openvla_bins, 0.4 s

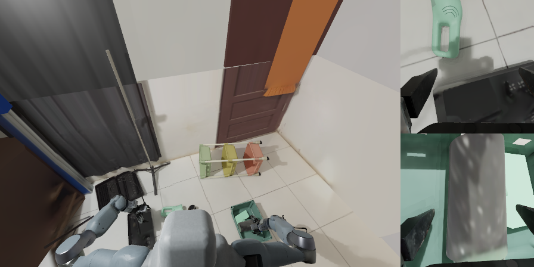R 411 768 1355, -40 49 78, -25 -87 42, 99. L -394 632 1261, 50 58 64, 6 72 -69, 97. Camera 1550, 1 -70 -72

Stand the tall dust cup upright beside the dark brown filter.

126 131 134 128 128 128 250 128 128 128 128 128 128 245
